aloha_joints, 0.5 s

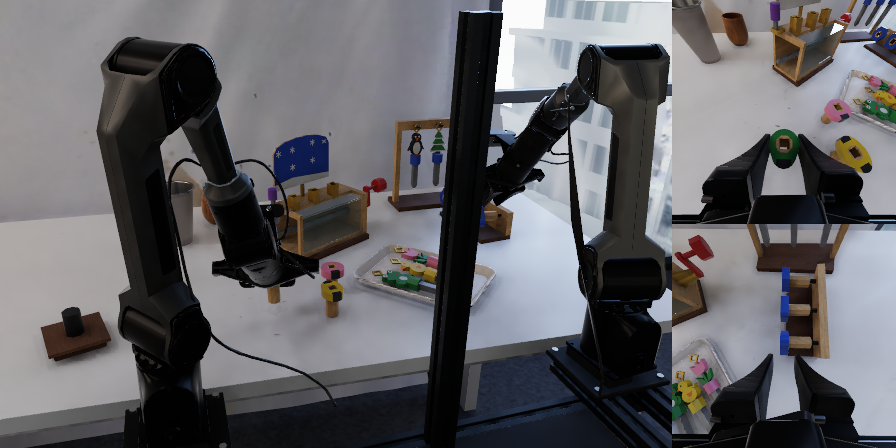R joints -20 105 -65 33 33 -45, 433 -332 109, 49 16 -85, 15 -98 -10, 26. L joints -52 88 -15 -47 -34 13, 259 149 74, 74 -20 -65, -23 -97 3, 35. Camera -578 232 528, 90 -20 -40, -22 -98 0
[-0.910, 1.528, -0.254, -0.812, -0.599, 0.226, 0.35, -0.358, 1.827, -1.135, 0.573, 0.570, -0.792, 0.26]

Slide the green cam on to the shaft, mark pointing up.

[-0.645, 1.522, -0.449, -0.914, -0.240, -0.076, 0.00, -0.358, 1.827, -1.135, 0.573, 0.570, -0.792, 0.27]
